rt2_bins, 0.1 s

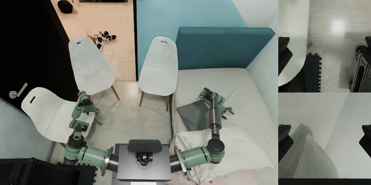R 414 -828 71, -43 -84 -34, 24 -47 85, 74. L 405 461 122, -2 2 -100, 2 -100 -2, 75. Camera -170 21 1353, 55 1 -83, 1 -100 -1

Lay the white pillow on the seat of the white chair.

0 121 130 126 131 132 129 0 128 128 128 128 128 128 0
